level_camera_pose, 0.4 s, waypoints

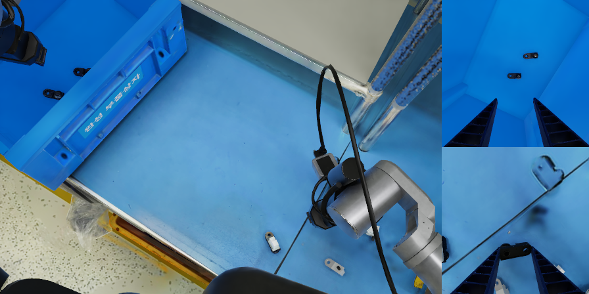R 227 1093 165, -5 99 13, 93 0 36, 47. L -372 938 437, 4 98 21, 98 0 -19, 56. Camera 1132, 0 96 27, 100 0 0
R557773291495599513593500536047 L407734359504598521598500481056

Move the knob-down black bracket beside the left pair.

R548774286488599506545501589002 L428716355506596527598500478056
